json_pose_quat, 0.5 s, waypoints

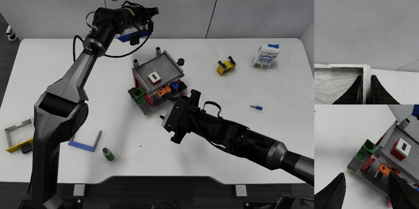R 271 -10 211, 55 61 -57, 83 -37 41, 48. L 597 66 233, 70 -35 -62, -6 -89 44, 7. Camera -14 16 840, 43 1 -90, 2 -100 0
{"right": {"position": [0.271, -0.010, 0.211], "rotation": [0.072, -0.690, -0.555, -0.460], "gripper": 0.048}, "left": {"position": [0.597, 0.066, 0.233], "rotation": [0.222, 0.898, 0.060, 0.375], "gripper": 0.007}}

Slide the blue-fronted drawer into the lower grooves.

{"right": {"position": [0.195, -0.084, 0.158], "rotation": [-0.001, -0.830, -0.446, -0.334]}, "left": {"position": [0.545, -0.038, 0.349], "rotation": [0.419, 0.822, 0.202, 0.329], "gripper": 0.000}}
